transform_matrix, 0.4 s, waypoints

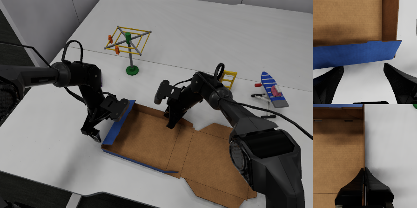R 431 10 40, 4 44 -90, 100 -9 0, 2. L 321 195 48, -15 -12 -98, -98 16 13, 92. Camera 5 -61 689, 57 15 -81, 25 -97 0
right matrix: 0.084 0.996 0.039 0.431 0.891 -0.092 0.444 0.010 0.446 -0.002 -0.895 0.040; gripper: 0.002
left matrix: -0.145 -0.978 -0.147 0.321 -0.980 0.162 -0.117 0.195 0.138 0.128 -0.982 0.048; gripper: 0.092

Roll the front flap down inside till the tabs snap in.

right matrix: 0.051 0.998 0.041 0.430 0.894 -0.064 0.444 0.014 0.446 0.015 -0.895 0.040; gripper: 0.000
left matrix: -0.047 -0.945 -0.323 0.305 -0.975 0.113 -0.189 0.197 0.215 0.306 -0.927 0.052; gripper: 0.087
